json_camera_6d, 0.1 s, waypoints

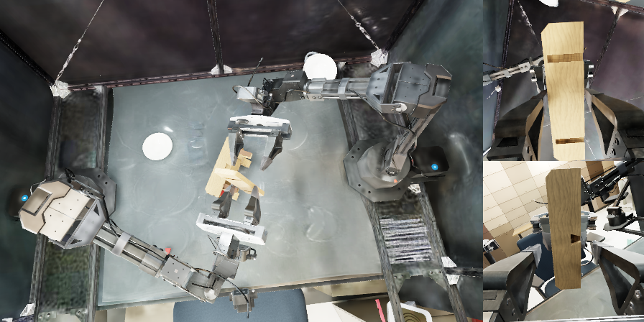R 15 6 646, -30 84 -44, -90 -10 42, 62. L 5 62 645, 30 -84 45, -91 -11 40, 45. Camera 923, -2 -31 -95
{"right": {"position": [0.015, 0.006, 0.646], "rotation": [-0.309, -0.528, -0.791, -0.902, -0.102, 0.420], "gripper": 0.062}, "left": {"position": [0.005, 0.062, 0.645], "rotation": [0.286, 0.527, 0.800, -0.910, -0.111, 0.398], "gripper": 0.045}}

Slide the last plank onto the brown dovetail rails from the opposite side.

{"right": {"position": [0.014, 0.005, 0.645], "rotation": [-0.298, -0.528, -0.795, -0.903, -0.114, 0.414], "gripper": 0.062}, "left": {"position": [0.007, 0.059, 0.642], "rotation": [0.296, 0.523, 0.799, -0.909, -0.103, 0.404], "gripper": 0.000}}
